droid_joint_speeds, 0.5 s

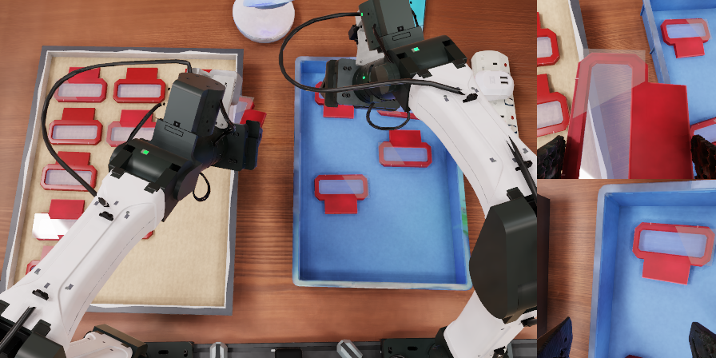R joints 17 107 86 -45 -10 19, 416 -99 139, 33 28 -90, 4 -96 -28, 68. L joints -26 83 57 -26 5 -14, 341 77 157, 51 -33 -79, -27 -94 22, 70. Camera 35 22 888, 30 0 -95, -1 -100 -1

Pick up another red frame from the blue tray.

[-0.09, 0.27, 0.33, -0.29, 0.12, -0.79, 0.26, -0.01, -0.06, -0.01, -0.21, -0.50, -0.56, 0.40]
